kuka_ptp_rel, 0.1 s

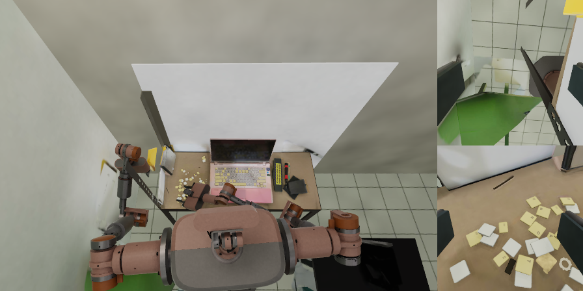R joints 123 -100 -148 -77 25 48 -2, 349 200 51, 37 72 -59, 88 -47 -1, 78. L joints -114 -85 102 -111 -13 133 -18, 446 416 130, 0 -1 -100, -1 -100 1, 78. Camera -90 24 1351, 49 -3 -87, -8 -100 -1

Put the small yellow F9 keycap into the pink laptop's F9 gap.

R: PTP_REL {A1 -2.18, A2 -1.47, A3 0.55, A4 0.84, A5 -5.43, A6 -1.58, A7 3.09}
R: GRIP(36.6)
